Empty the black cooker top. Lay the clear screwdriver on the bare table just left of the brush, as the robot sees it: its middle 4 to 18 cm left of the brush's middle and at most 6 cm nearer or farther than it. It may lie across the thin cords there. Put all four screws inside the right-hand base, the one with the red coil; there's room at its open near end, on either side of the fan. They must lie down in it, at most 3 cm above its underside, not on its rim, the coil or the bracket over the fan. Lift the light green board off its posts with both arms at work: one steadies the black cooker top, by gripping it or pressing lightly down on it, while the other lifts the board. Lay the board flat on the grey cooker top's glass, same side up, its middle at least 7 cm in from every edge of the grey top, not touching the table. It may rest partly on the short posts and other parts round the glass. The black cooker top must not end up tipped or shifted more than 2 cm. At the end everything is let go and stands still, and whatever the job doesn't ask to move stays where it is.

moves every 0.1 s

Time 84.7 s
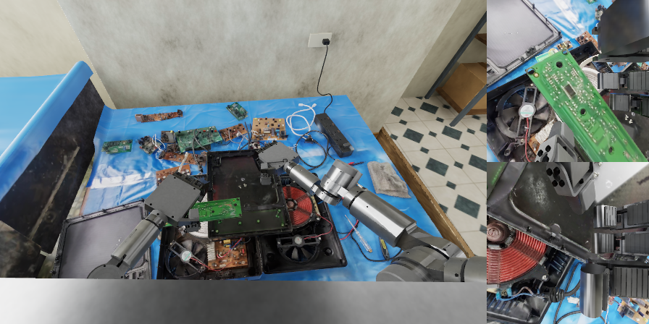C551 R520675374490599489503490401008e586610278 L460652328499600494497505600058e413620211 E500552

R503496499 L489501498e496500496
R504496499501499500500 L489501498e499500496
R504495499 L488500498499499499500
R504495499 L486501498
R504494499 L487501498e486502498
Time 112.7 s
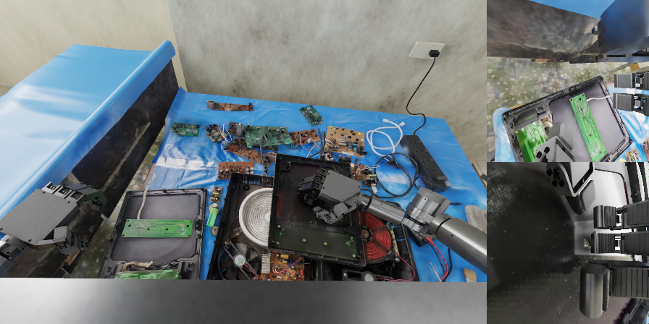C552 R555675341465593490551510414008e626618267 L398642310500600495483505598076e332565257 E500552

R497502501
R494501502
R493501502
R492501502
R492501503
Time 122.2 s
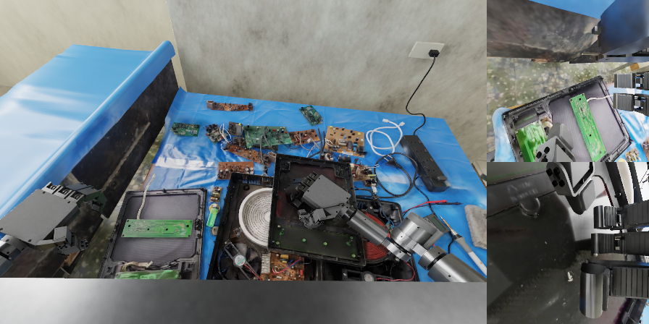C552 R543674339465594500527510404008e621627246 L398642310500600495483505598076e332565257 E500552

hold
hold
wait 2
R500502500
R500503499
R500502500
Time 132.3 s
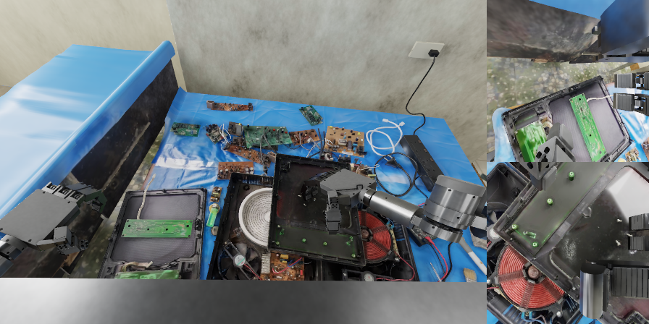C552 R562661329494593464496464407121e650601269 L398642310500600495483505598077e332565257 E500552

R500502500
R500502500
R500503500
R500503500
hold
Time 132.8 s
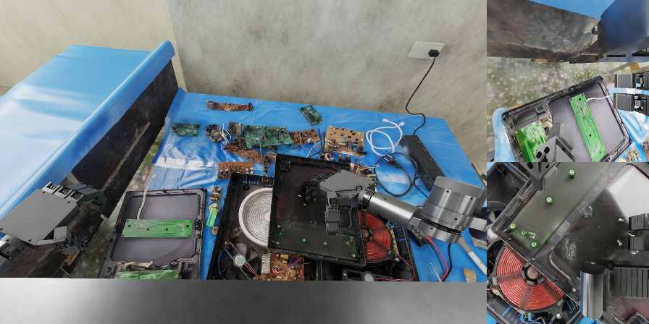C552 R562662329494593464496464407122e650601269 L398642310500600495483505598077e332565257 E500552

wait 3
R500500501
R500501502
R500501502
R500501502
hold
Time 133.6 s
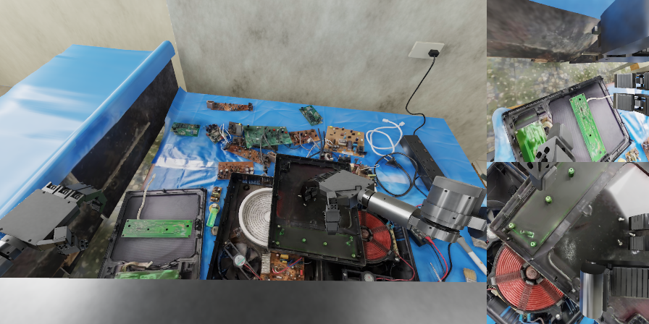C552 R562663329495593464496464407122e650601269 L398642310500600495483505598077e332565257 E500552

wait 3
R500501500
R500502500
R500503500
R500503500
R500503500
R500503500
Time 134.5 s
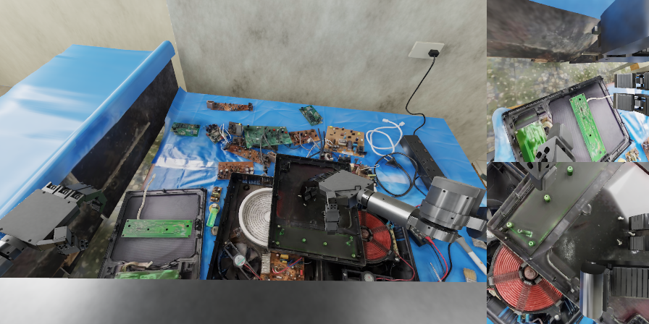C552 R562664330494593464496464407122e650602269 L398642310500600495483505598077e332565257 E500552

R500503500
R500503500
R500504500
R500504500
R500503500
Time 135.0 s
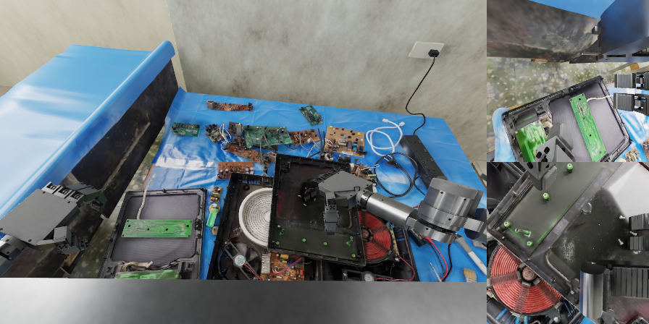C552 R562665330494593465496464407121e649602269 L398642310500600495483505598077e332565257 E500552

R500500500
hold
hold
hold
R503501501500496500500
R506501502500492500500
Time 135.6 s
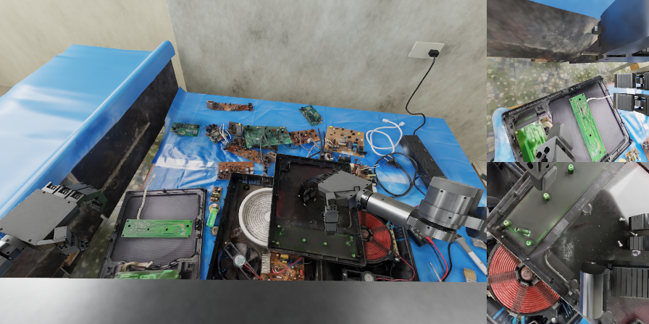C552 R562665330495593464501464407121e650600270 L398642310500600495483505598077e332565257 E500552

R507501503500491500500
R507501504500491500500
R507501504500491500500
R507500504500491500500
R504500502500495500500e503481512
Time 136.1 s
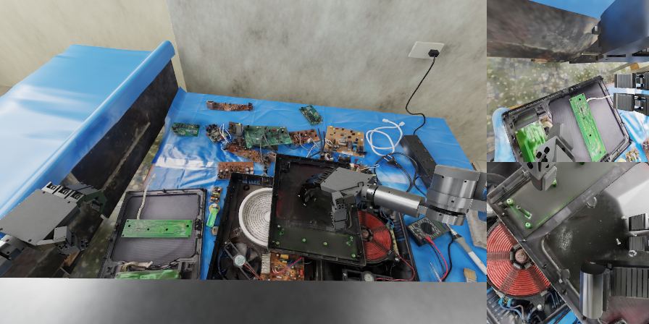C552 R565665331500593464515464408121e654590275 L398642310500600495483505598077e332565257 E500552

R504501502500495499500
R505501504501493499500
R504501503500494500500
R504500502500495500500
R503500502500495500500
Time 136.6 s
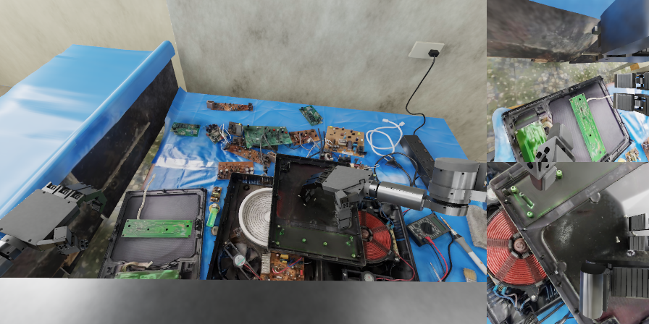C552 R567665333505593465525465410122e655583279 L398642310500600495483505598077e332565257 E500552

R503500503500495500500
R502501502499496500500
R502501502499496499500
R502498502499496499500 L501498499
R502499502499496499500
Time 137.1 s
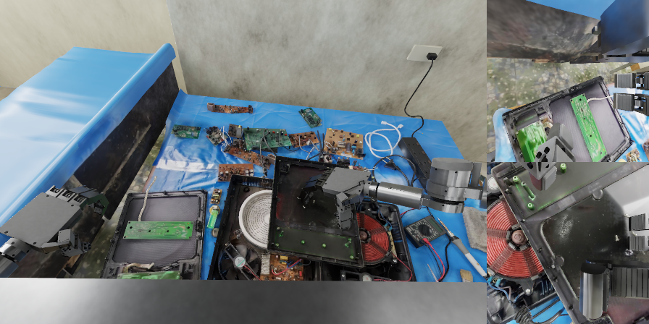C552 R568667334506594466531465411121e654582280 L398644310500600495483505598077e333565259 E500552

R502498502499496499500
R502500501499496499500 L500504500
R502499501499496499500 L501503500
R502499502499496499500 L500505500
R502499503500496498500 L500505500
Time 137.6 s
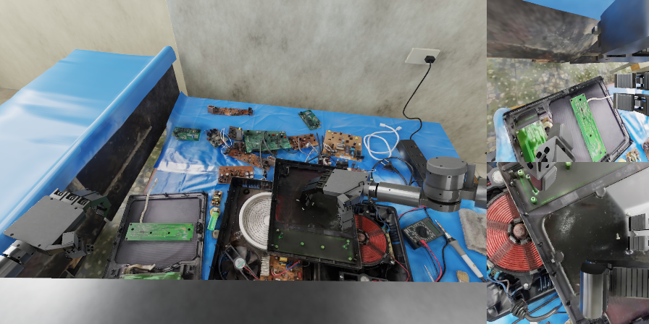C552 R569672333508593465536465414122e652584279 L397648308500600495482505598077e333569257 E500552

R502500502500496497500e494495503 L500503500
R502500502500496498500e494494503
R501499502500496499500
R501500502 L500502500
L500503500
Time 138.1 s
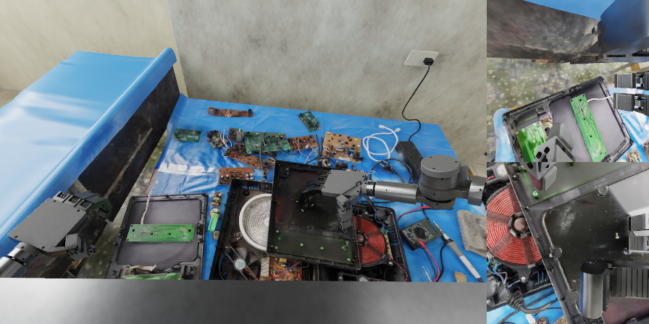C552 R570672333510593465538464415121e650583278 L397649311500600495485505599077e333569263 E500552

L500503500
hold
hold
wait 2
R500496500
R501492500
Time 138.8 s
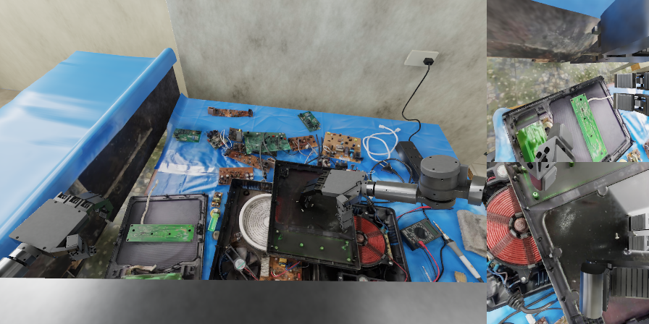C552 R570671333510593465538464415121e650583278 L397649311500600495485505599077e333569263 E500552

R500491500501499500460
R500491501501499499460
R494494503501498501460
R489497506503497503460
R492499503502499503496
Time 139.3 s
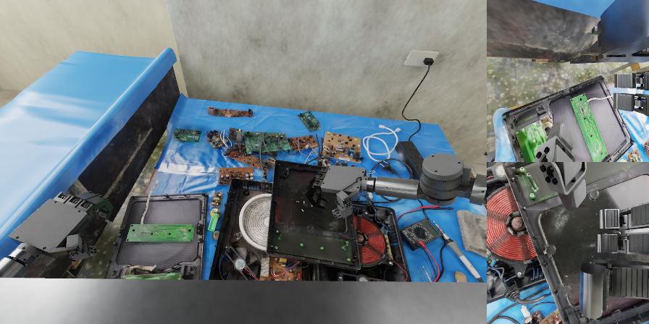C552 R568668334508594468541468415016e650585276 L397649311500600495485505599077e333569263 E500552

R491500501501499504480
R489500505501498505505
R491500503501498503507
R491500502501498503500e493519491
R488500504502498505500e489524488
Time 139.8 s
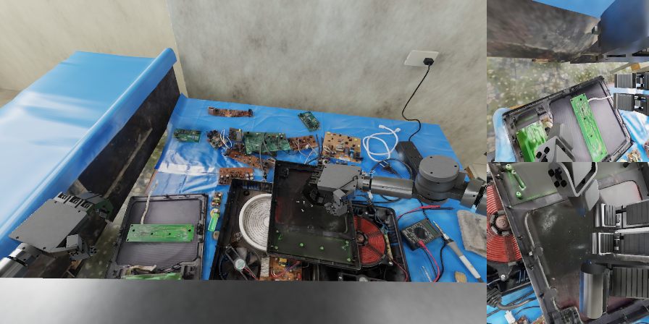C551 R563668337503596471546473415003e647593273 L397649311500600495485505599077e333569263 E500552

R491502503503498503500
R491502502501498504500
R489504504502497506500
R487506504502497507500
R487507503502497507500
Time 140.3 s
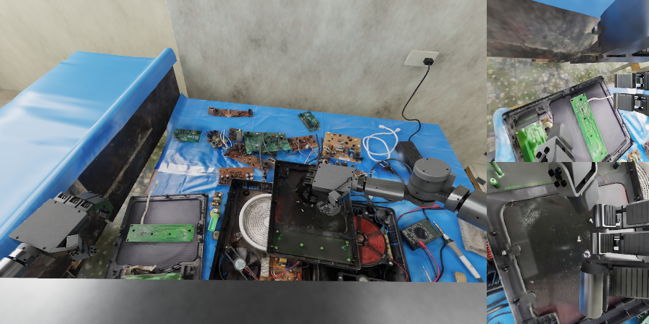C551 R558670339495597476552482417003e639603270 L397649311500600495485505599077e333569263 E500552

R487506504503497507500
R487506503502497507500
R491504501501498505500
R491504502502498504500
R490505504502497505500
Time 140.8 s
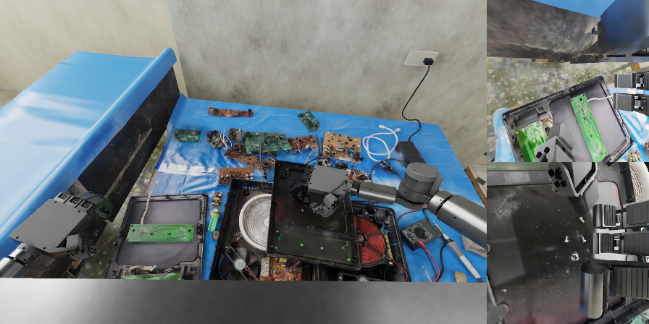C551 R553673341487597480557491419003e629609270 L397649311500600495485505599077e333569263 E500552

R490505503502497506500
R491503503502498505500
R492504502501498505500
R492503503501498505500
R491502502501498504500
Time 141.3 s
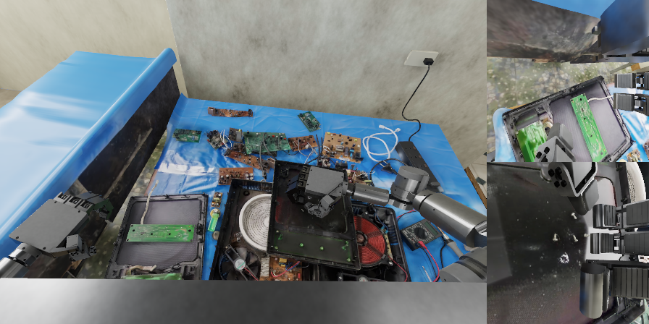C551 R549676343480596482561499421003e618609276 L397649311500600495485505599077e333570263 E500552

R493503502502498503500
R494502502501498504500
R493500501500499504500
R496504501
R497503500501499501500e491496508
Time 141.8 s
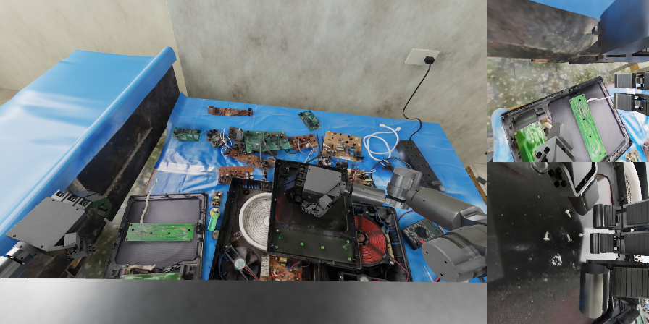C552 R546678344476596484564503423003e612607285 L397650309500600496482504598077e333571258 E500552

R498504501 L500498500
R498505500
R498504500
R499504500500499501500
R499504500
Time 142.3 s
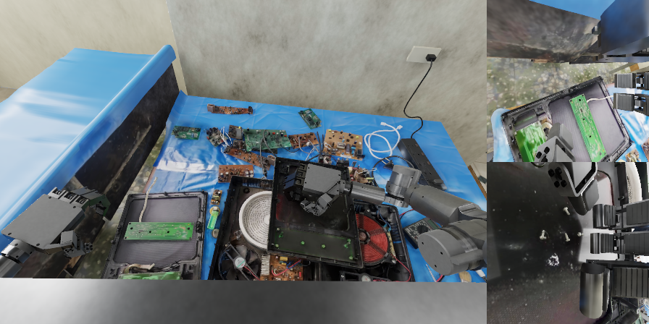C552 R544676348475596484565504424003e609605290 L395647313500600496483504598077e331568262 E500552

R499505500
R499502500 L500498500
R500502500 L500498500
R500503500 L500498499
R500503500
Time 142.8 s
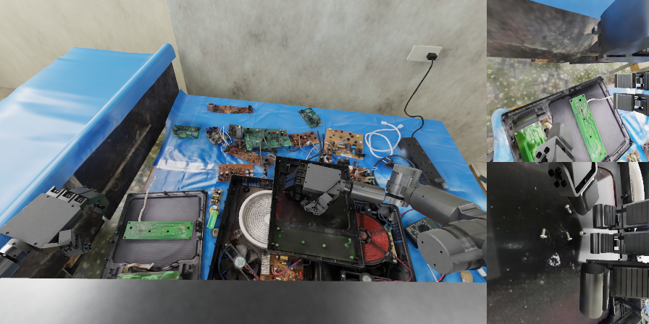C552 R546675346475596484565504424003e611604288 L397644311500600495482504598077e333566259 E500552

R500503500
R500504500
R500504500
R500503500
R500504499
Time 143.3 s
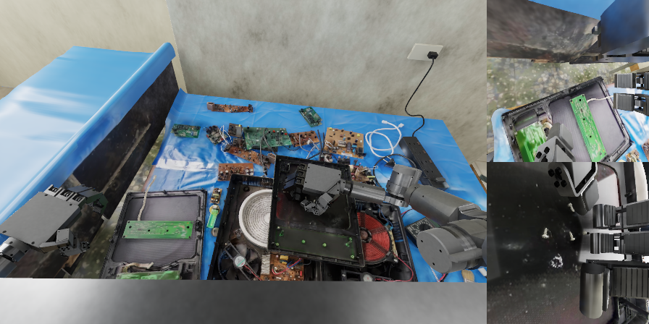C552 R546675346475595484565504424003e611604288 L397643311500600496482504598077e333565258 E500552

R500504499
R500502500
hold
hold
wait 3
R500501500500500500496
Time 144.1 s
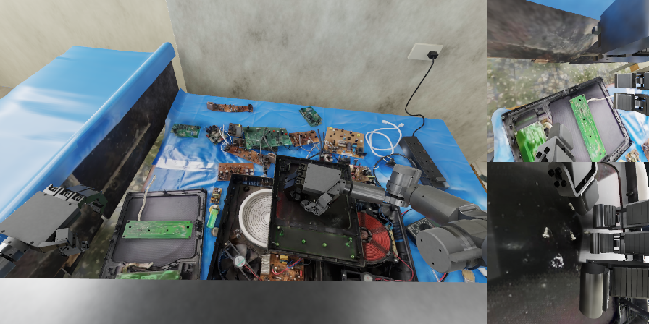C552 R546677346475596484565504424002e611606288 L397644310500600496482504598077e332566258 E500552

hold
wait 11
R501500500
R502501499
R503501500
R503501500
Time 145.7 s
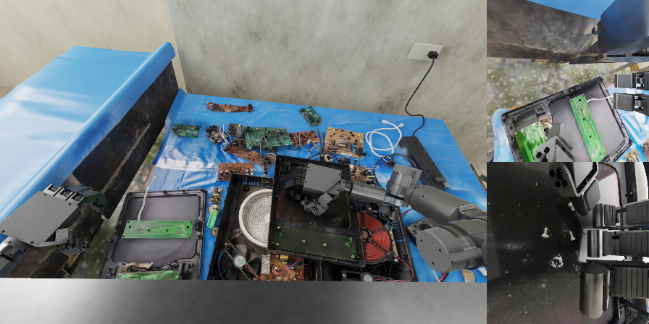C552 R546677346475596484565504424000e611606288 L397644310500600496482504598077e332566258 E500552

R502501499
R502501499
R502501499
R502501500
R502501500
